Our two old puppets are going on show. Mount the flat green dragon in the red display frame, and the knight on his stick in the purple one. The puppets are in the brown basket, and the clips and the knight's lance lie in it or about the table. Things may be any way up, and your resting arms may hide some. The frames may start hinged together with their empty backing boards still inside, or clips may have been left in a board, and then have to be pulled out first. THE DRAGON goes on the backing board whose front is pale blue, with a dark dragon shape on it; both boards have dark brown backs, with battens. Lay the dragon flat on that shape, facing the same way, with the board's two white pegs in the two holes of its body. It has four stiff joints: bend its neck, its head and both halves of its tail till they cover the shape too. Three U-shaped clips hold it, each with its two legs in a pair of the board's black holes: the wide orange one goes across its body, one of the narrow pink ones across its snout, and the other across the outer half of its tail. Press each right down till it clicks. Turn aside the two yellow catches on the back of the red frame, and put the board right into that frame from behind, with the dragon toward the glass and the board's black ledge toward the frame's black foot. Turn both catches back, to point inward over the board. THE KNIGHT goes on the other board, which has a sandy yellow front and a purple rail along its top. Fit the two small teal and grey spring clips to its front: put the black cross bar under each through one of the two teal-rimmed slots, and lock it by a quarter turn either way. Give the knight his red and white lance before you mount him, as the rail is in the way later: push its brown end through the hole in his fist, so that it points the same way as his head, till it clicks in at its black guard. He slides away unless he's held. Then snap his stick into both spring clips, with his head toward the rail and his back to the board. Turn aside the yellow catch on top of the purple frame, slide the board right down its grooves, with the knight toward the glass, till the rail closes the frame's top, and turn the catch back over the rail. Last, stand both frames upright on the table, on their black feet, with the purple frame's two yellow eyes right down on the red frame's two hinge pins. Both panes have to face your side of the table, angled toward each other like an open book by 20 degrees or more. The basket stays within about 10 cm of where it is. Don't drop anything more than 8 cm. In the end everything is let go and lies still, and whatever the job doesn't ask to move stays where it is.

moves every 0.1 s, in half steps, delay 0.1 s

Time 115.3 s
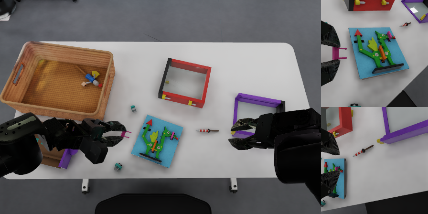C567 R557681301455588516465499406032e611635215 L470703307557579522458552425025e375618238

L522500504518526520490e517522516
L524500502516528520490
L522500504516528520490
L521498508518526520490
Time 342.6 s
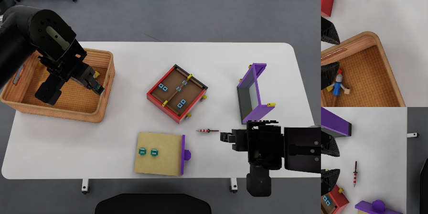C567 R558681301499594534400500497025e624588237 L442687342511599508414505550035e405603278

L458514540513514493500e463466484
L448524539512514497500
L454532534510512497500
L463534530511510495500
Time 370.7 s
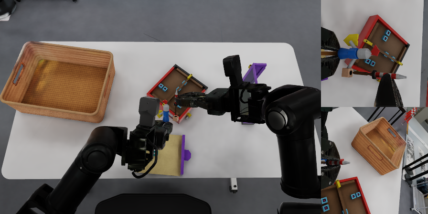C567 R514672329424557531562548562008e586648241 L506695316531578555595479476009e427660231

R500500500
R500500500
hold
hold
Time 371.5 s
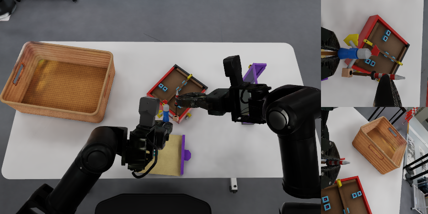C567 R514672329424558531562548562008e587648241 L506695316531578555595479476009e427660231

R497512488
R497514488e522494486
R499516486e528492483
R504522484
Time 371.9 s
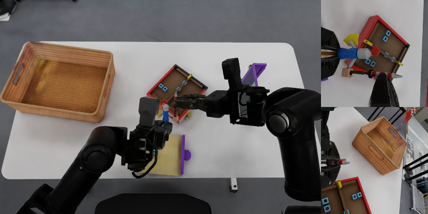C567 R513673328424557531562548562007e588648239 L506695316530578555595480476009e427660231

R502522484
R499516486
R499516486e522492486
R499516486e525488486
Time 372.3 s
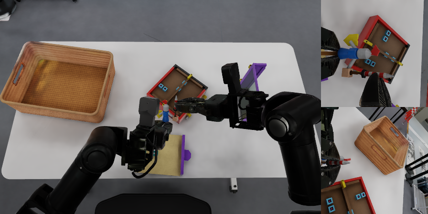C567 R513676326424557532562548562007e591647237 L506695316530578555595480476009e427660231

R502516484
R499512488
R499506494
R498504496
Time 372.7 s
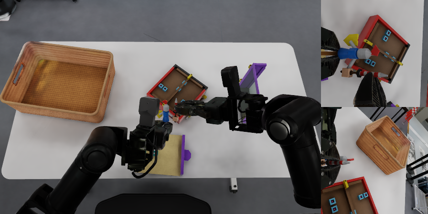C567 R514678325424558531562548562007e593646236 L506695316531578555595479476009e427660231

R500504496
R500504496
R500504496
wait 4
R498504496
R499508492
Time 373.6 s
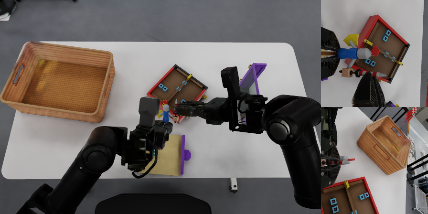C567 R514678324424558531562548562007e594646235 L506695316531578555595479476009e427660231

R499512490
R501512490
R501512490e517492490
R501510490e517492490
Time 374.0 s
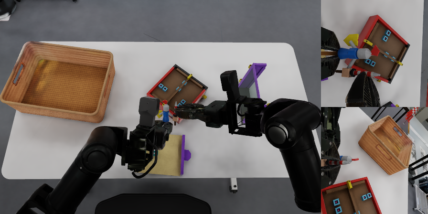C567 R514680323424558531562548562007e594646233 L506695316530578555595480476009e427660231

R501508492
R498504496
R500504496
R500504496
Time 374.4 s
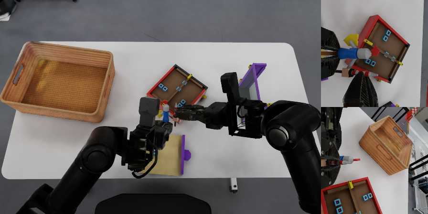C567 R514681322424557531562548562007e596645232 L506695315530578555595480476009e427660231

R500504496
R498504498
R498504498
R500504498
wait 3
R500504496
R500504496
R500504496
R500504496
R500504496
R500502496
R500502498
R500504498
R500502496
R500502496
R500502498
R500502498
R500502498
R500502498
R500502498
hold
R500500500
R500500500500500500514
R500500500500500500514
R500500500500500500512
R503492508502502500505 L499510494
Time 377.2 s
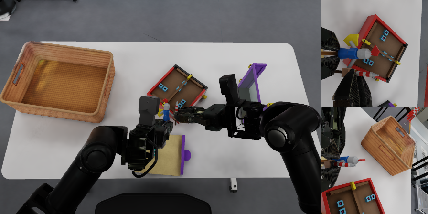C567 R513682320424558530562548562017e596645232 L507694316531577556595479477009e428660231

R503492508 L499510494
R501494508 L498510496
R499494506 L498508496
R500496504 L498504496
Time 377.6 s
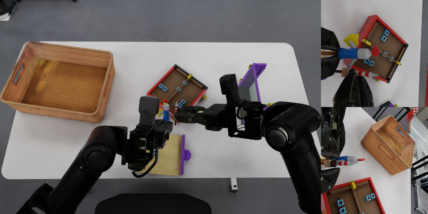C567 R514682321425558530562548562020e596645232 L506695316531577556595479477009e428660231

R516484498 L500502498
R531474489
R544474486
R540476484
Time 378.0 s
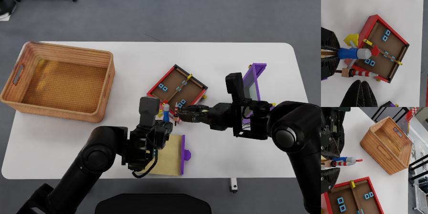C567 R517678320424558531562548562020e598644231 L507695316531577555595479476009e428660231

R523486490e527480489
R509496495e517486494
R502506496
R502504498
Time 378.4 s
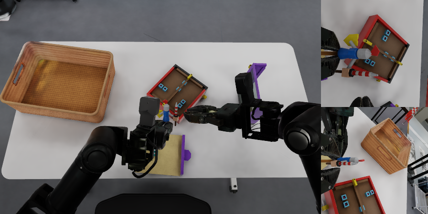C567 R521675319424558531562548562020e602641229 L506695316531578555595479476009e427660231

R502504498
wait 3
R493506489504492502514 L471498489502506496493
R486510478510484505514 L444496480507510493493
R488512479506488503510 L447498487506506497493
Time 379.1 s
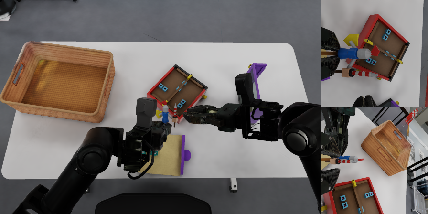C567 R521676318422556530559547565026e604640228 L504695314534576555594478473009e423660229

R486512477504488504500 L453494485507508495493
R483510474509482507500 L446490480509512491493
R483518468510480505500 L422494480511512493493
R490514479504488502500 L455494485507508495493
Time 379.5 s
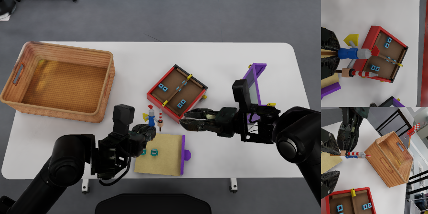C567 R517677313417551524549545574032e606638226 L492694311542571556590475464009e406655222

R485514474506484505500 L453492483509512493493
R477516466513474507500 L450484475516522483493
R483520470508482505500 L447496483511514493493
R483520468507480507500 L468494479511516491493
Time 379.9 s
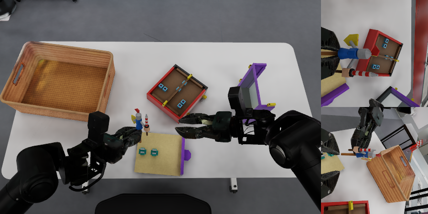C567 R514680308413546516537541583032e607637224 L482692307553563556584472453009e390644213

R476516463513472509500 L474482477518524484493
R472526455515470510500 L475492471518526486493
R470522457515470510500 L489494473516526483493
R470522457513470509500 L509492473516526482493
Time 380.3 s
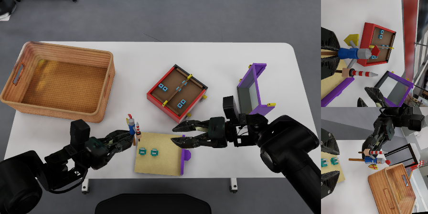C567 R509684300408540502517534592032e606639224 L479689302569550552570469436009e381634206

R470518461515470510500 L519494476518526484493
R479514474511480507500 L539494472516524485493
R483508484505488507500 L545494474511520487493
R489504491504492504500 L544490480511516489493
